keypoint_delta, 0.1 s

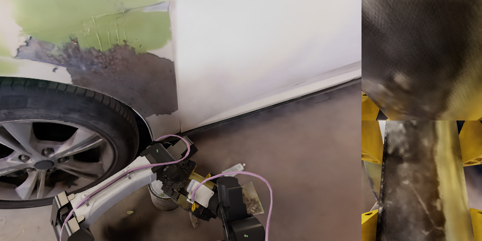R 98 658 232, -34 70 63, 47 -45 76, 90. L 35 665 271, 34 93 10, 50 -27 82, 89. Camera 872, 2 76 65, 100 -3 0

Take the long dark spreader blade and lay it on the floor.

R501502499508494509496510487 L502498500504497506496502498
